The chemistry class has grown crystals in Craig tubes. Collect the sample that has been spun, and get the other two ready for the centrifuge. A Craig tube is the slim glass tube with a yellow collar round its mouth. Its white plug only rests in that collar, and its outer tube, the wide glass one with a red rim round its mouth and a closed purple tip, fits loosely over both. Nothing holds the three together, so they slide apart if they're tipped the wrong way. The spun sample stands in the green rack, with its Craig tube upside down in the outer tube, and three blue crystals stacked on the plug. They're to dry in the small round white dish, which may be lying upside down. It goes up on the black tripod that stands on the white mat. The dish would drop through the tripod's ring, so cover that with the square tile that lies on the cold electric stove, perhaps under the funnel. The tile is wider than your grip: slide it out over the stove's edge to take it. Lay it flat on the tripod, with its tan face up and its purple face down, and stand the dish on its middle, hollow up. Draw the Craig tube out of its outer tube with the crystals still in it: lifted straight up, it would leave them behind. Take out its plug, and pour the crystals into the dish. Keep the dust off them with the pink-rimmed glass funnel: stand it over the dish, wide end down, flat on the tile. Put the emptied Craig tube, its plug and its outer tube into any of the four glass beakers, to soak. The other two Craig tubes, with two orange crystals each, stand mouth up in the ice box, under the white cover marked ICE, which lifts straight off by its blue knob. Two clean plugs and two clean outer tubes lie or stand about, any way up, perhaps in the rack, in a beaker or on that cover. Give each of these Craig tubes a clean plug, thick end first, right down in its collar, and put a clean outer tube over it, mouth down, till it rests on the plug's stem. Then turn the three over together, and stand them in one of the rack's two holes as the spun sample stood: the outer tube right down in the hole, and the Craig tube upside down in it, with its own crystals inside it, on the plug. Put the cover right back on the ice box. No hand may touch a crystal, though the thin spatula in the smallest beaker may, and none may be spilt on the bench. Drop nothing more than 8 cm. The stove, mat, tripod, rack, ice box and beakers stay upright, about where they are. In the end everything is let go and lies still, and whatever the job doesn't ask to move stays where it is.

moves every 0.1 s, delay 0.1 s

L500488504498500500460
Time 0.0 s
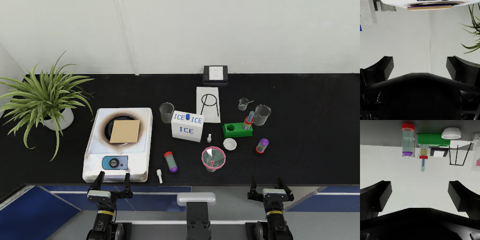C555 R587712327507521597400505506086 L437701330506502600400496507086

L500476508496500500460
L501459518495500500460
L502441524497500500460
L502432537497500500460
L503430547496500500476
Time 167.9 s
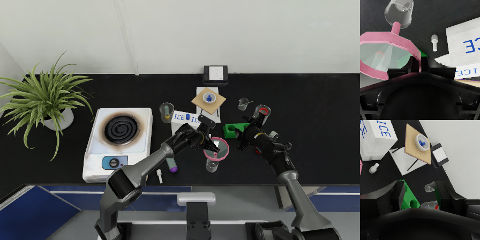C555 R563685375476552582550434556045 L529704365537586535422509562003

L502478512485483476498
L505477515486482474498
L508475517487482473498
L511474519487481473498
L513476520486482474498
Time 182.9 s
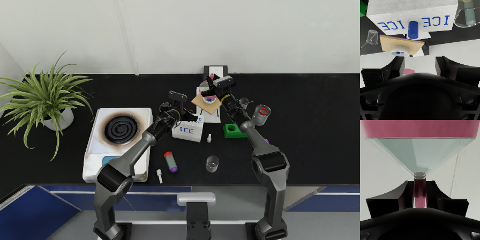C555 R536674434460498592408500460016 L506693401531563572408501539049

R503474494505499504490 L501504501
R503474494505499504490 L501502500
R503474494505500504490
R503473494505500504490
R502473494505499504490
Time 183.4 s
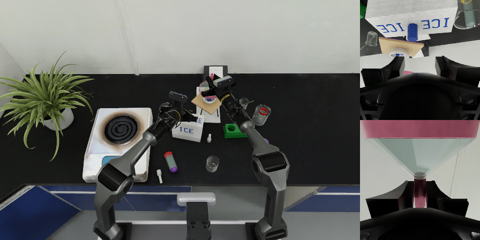C555 R536674434460499592408500460016 L506695401530563571408500539049

R502474493505499504490
R502474494505499504490
R503473494505500504490
R503473494505499504490
R502474493505499504490
R502474494505499504490
R503473494505500504490
R503473494505500504490
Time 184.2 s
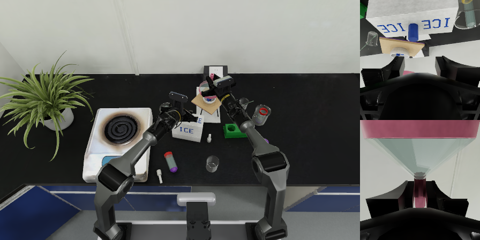C555 R536674434460499591409500460016 L506695401530563571408500539049

R503474494505499504490
R503473494505499504490
R503473494505500504490
R503473494505500504490
R503473494505500504490
R504488497504500503490
R505501501503500503490
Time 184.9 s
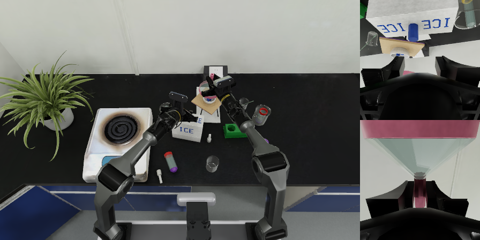C555 R536674434460499591408500460016 L506695401530563571408500539049

R505505502503500503490
R506509501503500503490
R506504499504500503490
R505498497505500503490
R504488496506500504490
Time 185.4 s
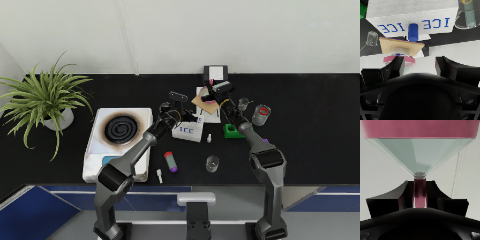C555 R536687436460502591409501460016 L506695401530563571408500539049

R504485496506500504490
R504484496506500504490
R504484496506500504490
R504484496506501504490
R504481496505501504490
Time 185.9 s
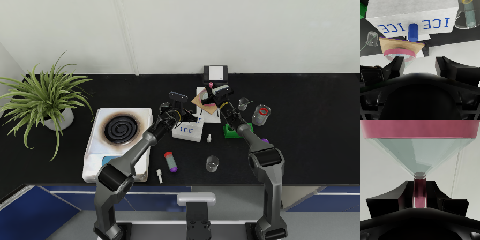C555 R536691436459501591409501459016 L506695401530563571408500539049

R504480496505500504490
R503481496506500504490
R503483496506500504490
R503481496506500504490
R503478496505500504490
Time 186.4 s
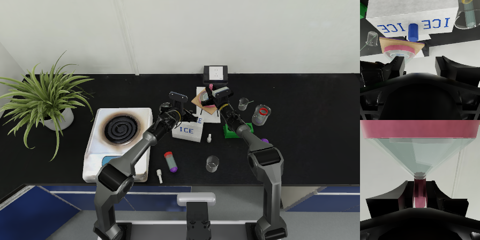C555 R537694436460501592408501460016 L506695401530563571408500539049

R503476495505500504490
R503476495505500504490
R503476495505500504490
R503476496505500504490
R503476496505500504490
R503477496505500503490
R502477496505500503490
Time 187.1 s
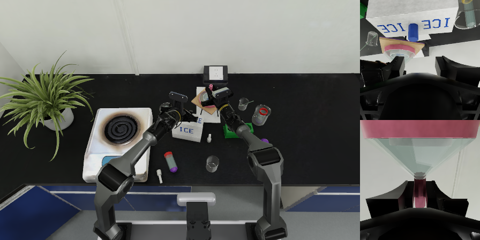C555 R537694436460501592408500460016 L506695401530563571408500539049

R503477496505500503490
R503477496505500503490
R503477496505500503490
R502477496505500503490
R502477496505500503490
R502480497504500503490
R502483497503500502490
R502484497503500502490
R502484498503500502490
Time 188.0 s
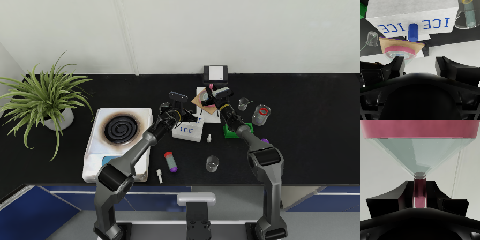C555 R537692435460499592408500460016 L506695401530563571408500539049

R502484498503500502490
R502484498503500502490
R502484498503500502490
R502484498503500502490
R502486498503500502490
R501490498
R500495499
R500498500
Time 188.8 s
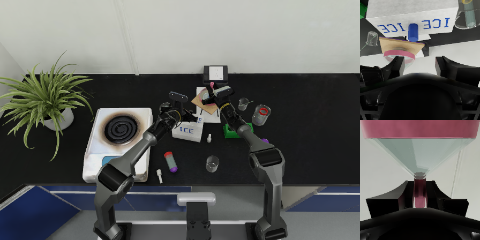C555 R537689435460496592408500460016 L506695401530563571408500539049

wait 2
R500504501499500500490
R499508501498500499490
R499511502497500499490
R499513502496500499490
R499513502496500499490
R498516502496500498490
R497518503496500497490
R497520503496500497490
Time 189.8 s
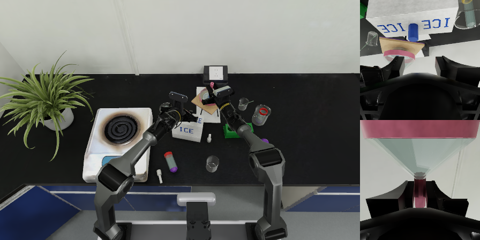C555 R537690435460497592408499460016 L506695401530563571408500539049

R497518502496500497490
R497514502497499498490
R497512501498499498490
R497511501
R497510501
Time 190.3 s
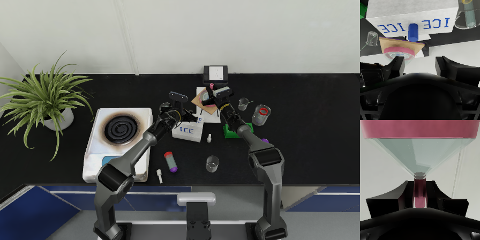C555 R537692435460499592408500460016 L506695401530563571408500539049

R497509501
R497509501
R497509501
R497509501
R497509501
R498508501
R498505500
R498502500
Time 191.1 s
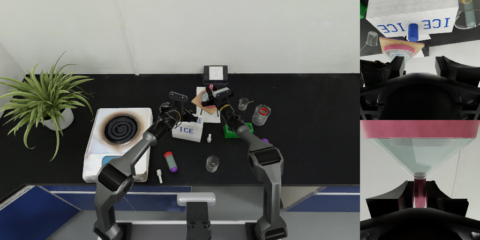C555 R537694436460500592408500460016 L506695401530563571408500539049

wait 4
R499501500499500500531 L506515503
R499501500499500500531 L512530506
R499501500499500500524 L513539507
R500501500499500499505 L511542507
R501492497 L507534506499500500500
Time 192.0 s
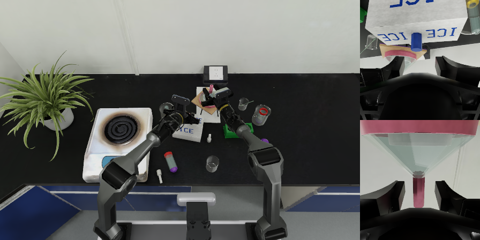C555 R537694436460500591409500460045 L509702402530563572408500539049

R503483494 L504526505
R507476486497501499500 L503515502
R512473479496501498500 L502508501
R516498467491500495500 L501504500
R519525459487499493500 L501503499
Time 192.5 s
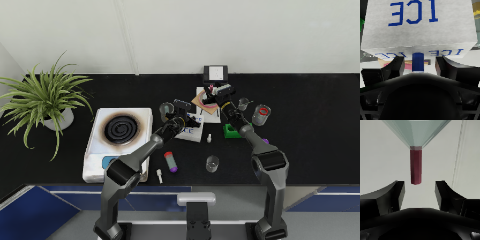C555 R538684429459503591409500459046 L510710404530563571408500538049

R519547456484498492500 L500503499499501500460
R517555455483497492500 L500503499499501500460
R514553455484496492500 L500503499499500500465
R511551453486494492500 L499503500499500500482
R507550454487493493500 L498503500499499500482
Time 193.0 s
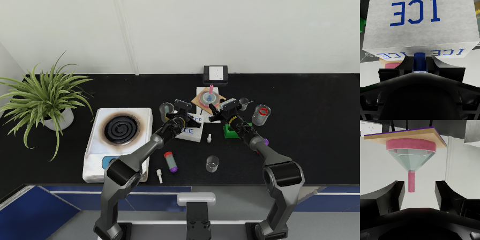C555 R543699411455523587411502454046 L510710403530563571408500539019

R505551455486493493500 L498503500499499500482
R502553457486493493500 L498503500
R500555459485492492500 L498503500
R498553466486493492500 L498503500
R498550471487493493500 L498503500
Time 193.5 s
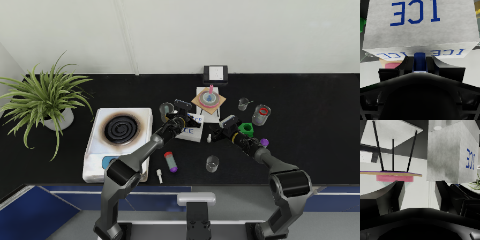C555 R542715392447540575419503441046 L510710403530563571408500539018

R497543483490496495500 L498503500
R495538492492497497500 L498503500
R498532497493499497500 L498503500
R501528498494501498500 L498503500
R503523499495502498500 L498503500
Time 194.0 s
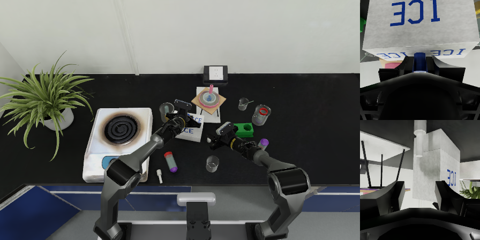C555 R539721388443545569423503436046 L510710403530563571408500539019

R504521499495502498500 L499503500
R504522498494502498500 L499502500
R505522498494502498500 L499502500
R505522499494502498500 L499502500
R505522499494502498500 L499502500
R505522499494502498500 L499503500
R505522499494502499500 L499502500
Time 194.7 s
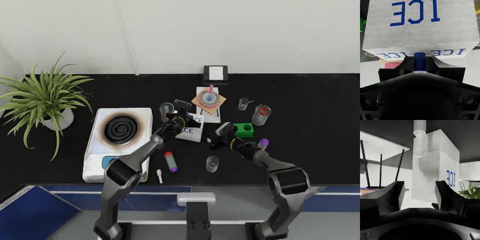C555 R539721388443545569424504435046 L510710403530563571408500539019

R505521499494502499500 L499502500
R505521499494503499500 L499502500
R505521499494503498500 L499502500
R506521499494503498500 L499502500
R506521499494503499500 L500502500
R506521499494503499500 L500502500
R506521499494503498500
R506521499494503498500
R506521499494503499500 L500502499
R506521499494503499500
R506521499494503498500
R506521499494503498500
R506521499494503499500
R506521499494503499500
R506521499494503498500
R506521499494503499500 L500491501501500499490
R506521499494503499500 L501480501502501499490
R506521499494503498500 L501469501
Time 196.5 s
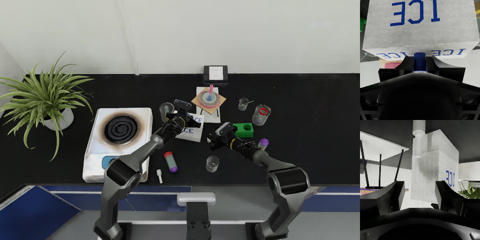C555 R539721388443545569424504435046 L510710403530563571408500539019

R506521499494503498500 L501458501503501499490
R506521499494503499500 L501442500504501499490
R506521499494503499500 L501428500505501499490
R506521499494503498500 L500416500506502498490
R506521499494503498500 L500411498506502498490
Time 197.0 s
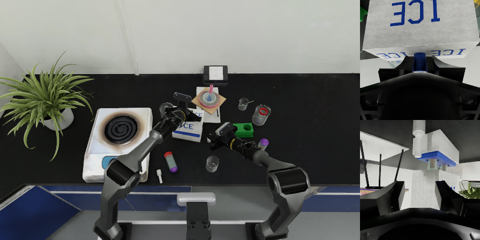C555 R539721388443545569424504435046 L510697404529565570407501537019

R506521499494503499500 L491429497505498498490
R506521499494503499500 L482450497503494499490
R506521499494503498500 L470474498501490500490
R506521499494503498500 L460485500502487500490
R506521499494503499500 L456488502503486499490
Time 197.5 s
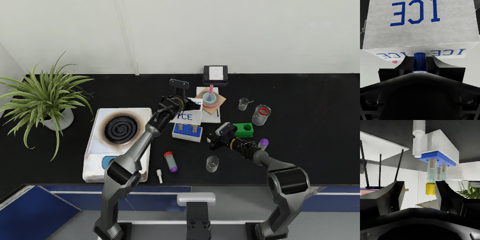C555 R539721388443545569424504435046 L505680403524566571405503530019

R506521499494503499500 L453488501504486499490
R506521499494503498500 L454486502505487499490
R506521499494503498500 L455486502505487500490
R506521499494503499500 L455488502505488500490
R506521499494503499500 L454489501505488501490
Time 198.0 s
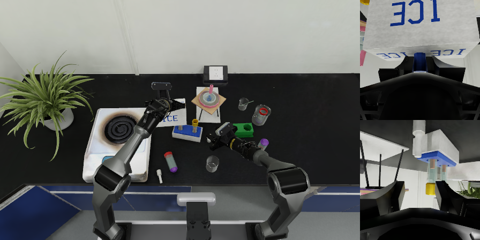C555 R539721388443545569424504435046 L487682402509569572400504509019

R506521499494503499500 L453491501505488502490
R506521499494503498500 L453492501505488503490
R506521499494503498500 L454493502505489503490
R505519499495503499500 L454494501505489504490
R505517499495503499500 L468492502505493504490
